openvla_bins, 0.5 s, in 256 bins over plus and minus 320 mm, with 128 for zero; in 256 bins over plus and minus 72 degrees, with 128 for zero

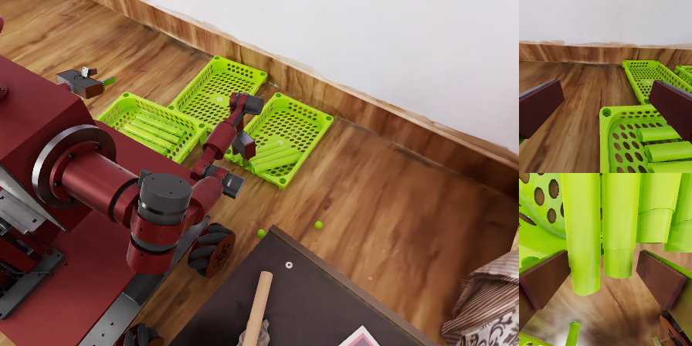R -74 -57 1424, 3 66 75, 57 61 -55, 69. L -626 -389 1433, 49 -47 73, 86 42 -30, 92. Camera 1229, 0 -57 -82

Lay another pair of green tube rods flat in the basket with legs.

128 128 128 128 128 128 34 128 128 128 128 128 128 254
